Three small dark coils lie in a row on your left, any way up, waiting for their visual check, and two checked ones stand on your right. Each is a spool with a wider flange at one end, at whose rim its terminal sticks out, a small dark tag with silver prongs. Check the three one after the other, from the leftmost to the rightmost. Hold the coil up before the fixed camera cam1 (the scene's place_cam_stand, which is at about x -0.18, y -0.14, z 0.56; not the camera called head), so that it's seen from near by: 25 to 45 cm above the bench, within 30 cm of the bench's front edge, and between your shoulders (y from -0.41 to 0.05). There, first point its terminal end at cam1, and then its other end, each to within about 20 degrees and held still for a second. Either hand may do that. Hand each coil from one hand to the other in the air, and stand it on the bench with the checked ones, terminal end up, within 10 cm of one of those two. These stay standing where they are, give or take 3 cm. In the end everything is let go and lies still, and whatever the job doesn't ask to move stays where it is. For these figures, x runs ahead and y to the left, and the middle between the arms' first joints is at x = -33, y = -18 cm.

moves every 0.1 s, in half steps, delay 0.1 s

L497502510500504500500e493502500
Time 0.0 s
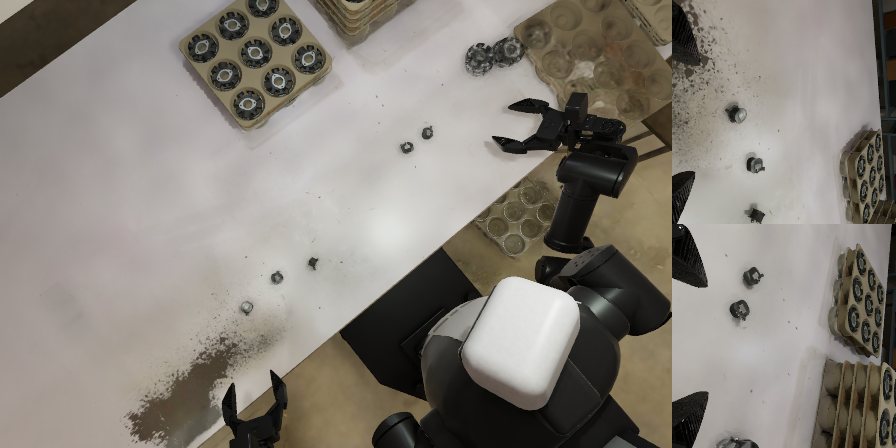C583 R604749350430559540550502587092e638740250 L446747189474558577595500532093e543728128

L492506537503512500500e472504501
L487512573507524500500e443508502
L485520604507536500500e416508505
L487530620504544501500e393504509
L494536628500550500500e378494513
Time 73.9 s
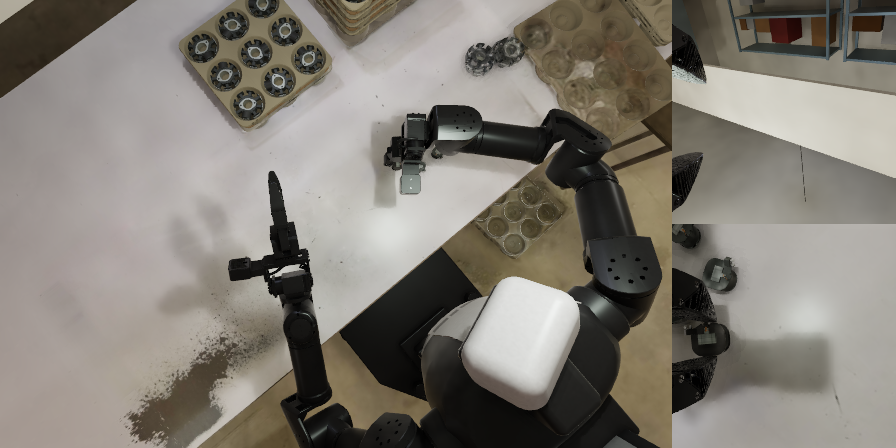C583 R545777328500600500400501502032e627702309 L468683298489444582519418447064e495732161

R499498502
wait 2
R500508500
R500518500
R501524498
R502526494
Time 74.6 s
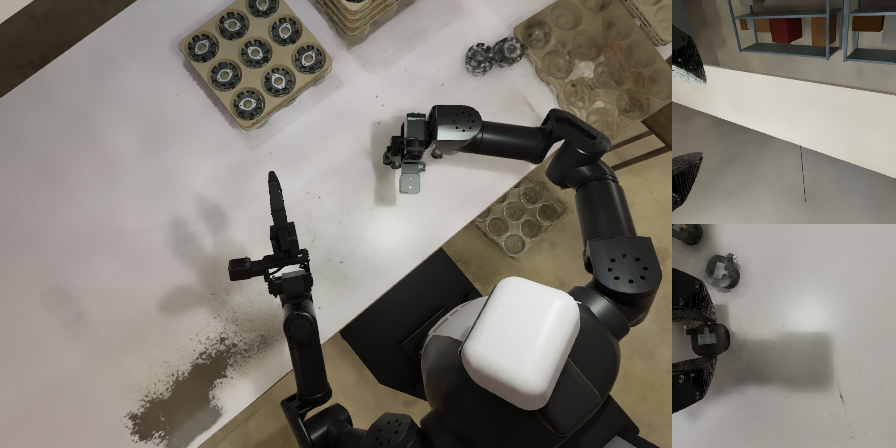C583 R545778329500600501400500502032e626702309 L468683298489444582519418447064e495732161

R501526496
R501526496e495494504
R501522496e496492505
R504512501
R502506501500500500520
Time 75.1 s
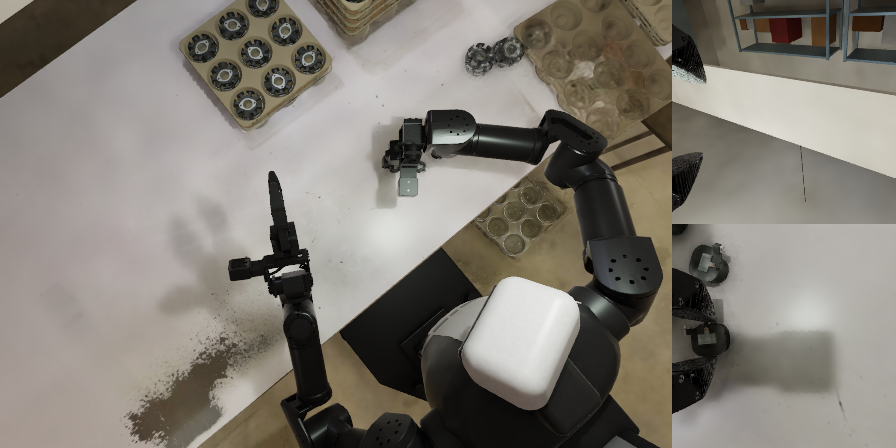C583 R545783328500600500400500501032e626702309 L468683298489444582519418447064e495732161

R500502500498500499520
R502502501498500499518
R500500500500500500508
hold
hold
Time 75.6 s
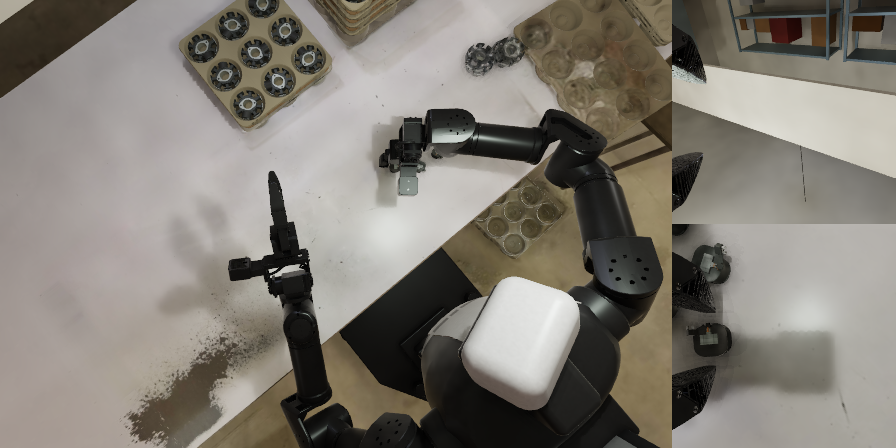C583 R545783328500600500400500501050e626702309 L468683298489444582519418447064e495732161

hold
hold
R501490498
R501478498
R499482502
R496478505
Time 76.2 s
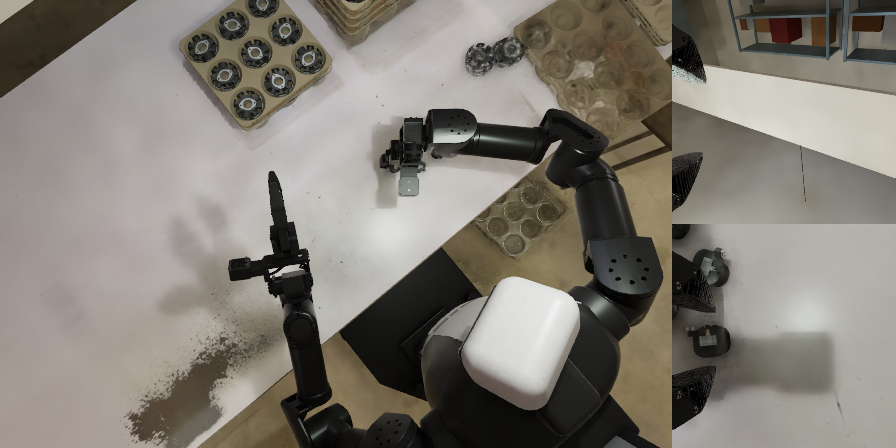C583 R545782328500600500400500501051e626701309 L468683298489444582519418447064e495732161

R499472502
R498476503
R498476503e503480510
R500472503e504476511
R498478506
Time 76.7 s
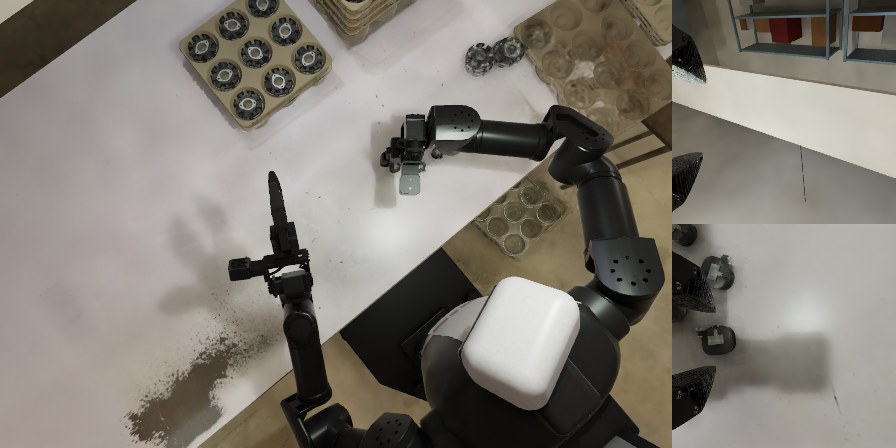C583 R545777328500600499400500502051e627699311 L468683298489444582519418447064e495732161

R500478503
R503474500
R499478502
R498476503
R499472502e503474510
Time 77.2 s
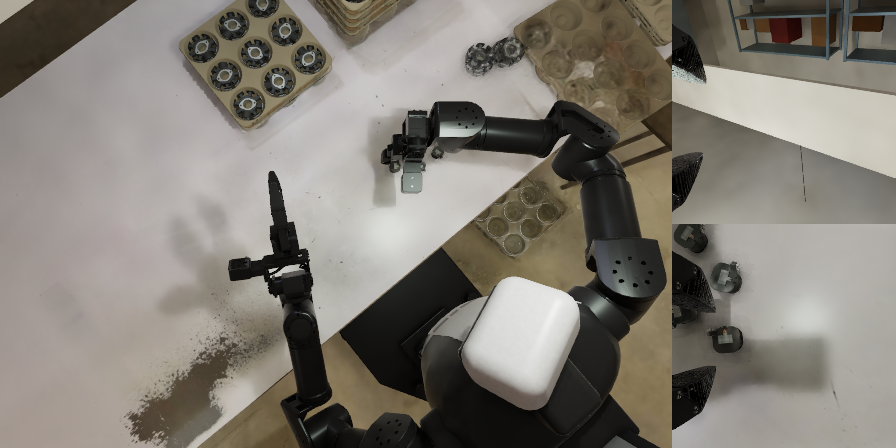C583 R545772328500600499400500501051e627696312 L468683298489444582519418447064e495732161

R496478505e502474511
R499490504
hold
hold
R499496502
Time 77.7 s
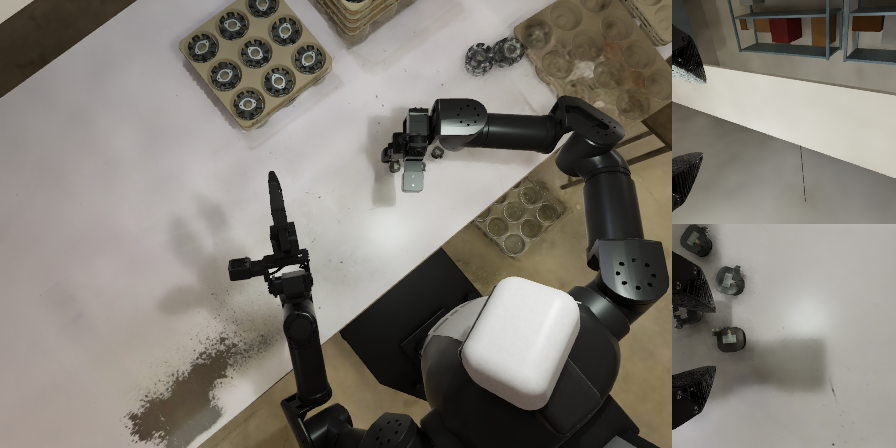C583 R545769328500600500400500501051e627693313 L468683298489444582519418447064e495732161

R499496502
hold
hold
hold
hold
hold
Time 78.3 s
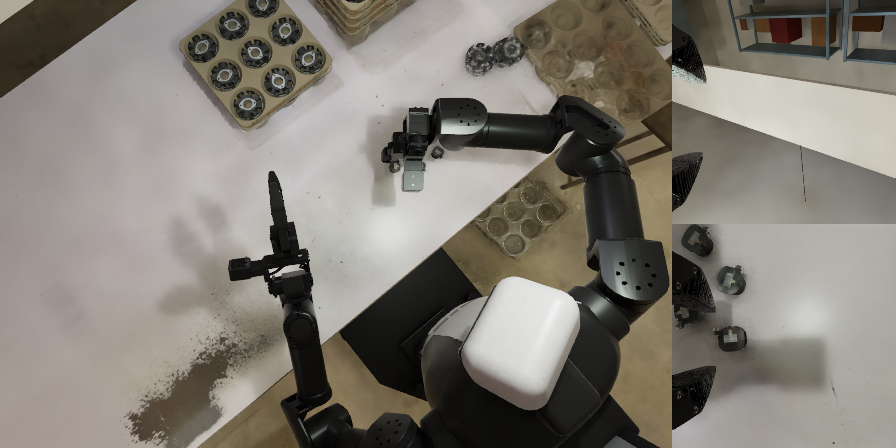C583 R545769328500600500400500501051e627693313 L468683298489444582519418447064e495732161

hold
hold
hold
hold
hold
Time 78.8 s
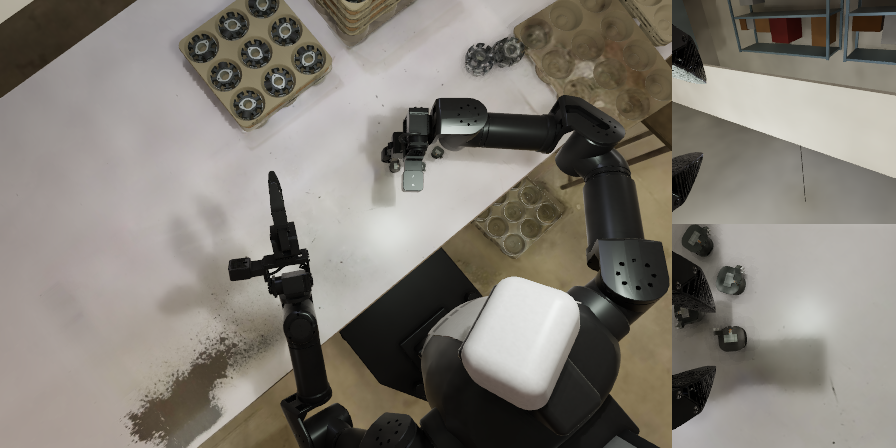C583 R545769328500600500400500501051e627693313 L468683298489444582519418447064e495732161

hold
hold
hold
hold
hold
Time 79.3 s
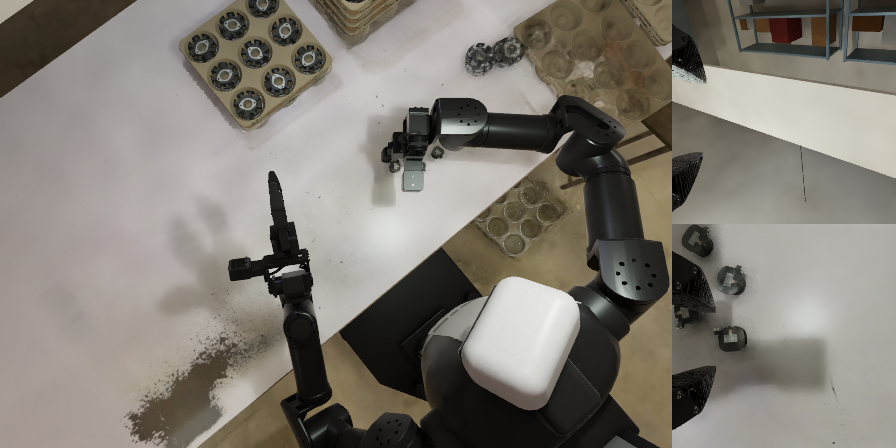C583 R545769328500600500400500501051e627693313 L468683298489444582519418447064e495732161

done
